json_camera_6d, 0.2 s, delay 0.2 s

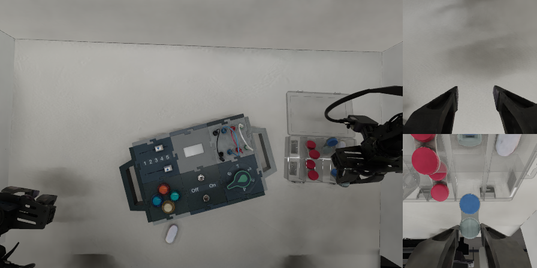R 368 119 535, -4 62 78, 100 5 1, 26. L -381 150 507, -3 3 100, -96 -27 -2, 39. Camera 631, 2 -3 -100
{"right": {"position": [0.368, 0.119, 0.535], "rotation": [0.035, -0.783, 0.620, 0.999, 0.051, 0.008], "gripper": 0.026}, "left": {"position": [-0.381, 0.150, 0.507], "rotation": [-0.264, 0.964, -0.036, -0.964, -0.265, -0.019], "gripper": 0.039}}

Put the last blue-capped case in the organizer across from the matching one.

{"right": {"position": [0.369, 0.111, 0.530], "rotation": [0.031, -0.802, 0.596, 0.999, 0.049, 0.014], "gripper": 0.013}, "left": {"position": [-0.381, 0.150, 0.508], "rotation": [-0.265, 0.964, -0.035, -0.964, -0.265, -0.019], "gripper": 0.040}}
